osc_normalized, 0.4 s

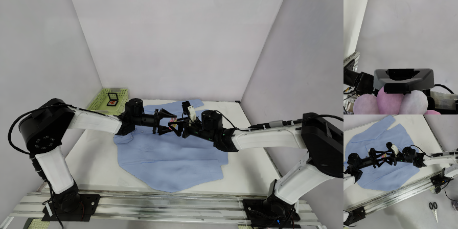R 283 -4 204, 53 83 -20, -75 56 35, 55. L 279 0 206, 1 -99 -12, 35 -11 93, 63. Camera -172 4 652, 75 1 -66, 2 -100 2

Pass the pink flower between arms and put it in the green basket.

[0.003, -0.001, -0.001, 0.000, 0.003, 0.003, -0.09, -0.002, 0.002, -0.003, 0.003, 0.006, 0.000, -0.02]
